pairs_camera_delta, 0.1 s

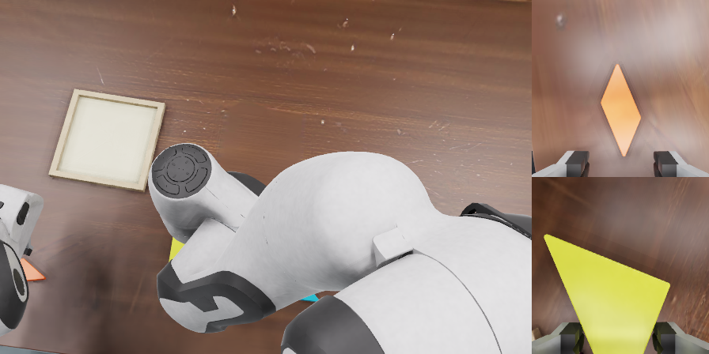R -94 89 1007, 0 34 94, -27 -91 33, 49. L -363 133 967, 0 33 94, 29 -90 31, 46. Camera 1020, 0 -34 -94

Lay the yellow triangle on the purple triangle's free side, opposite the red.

R: position x=-8 y=-2 z=+16 rotation rx=+0.1 ry=+0.0 rz=+0.2 grip=-5 | L: position x=-1 y=-1 z=+8 rotation rx=-0.2 ry=-0.1 rz=+0.1 grip=+2
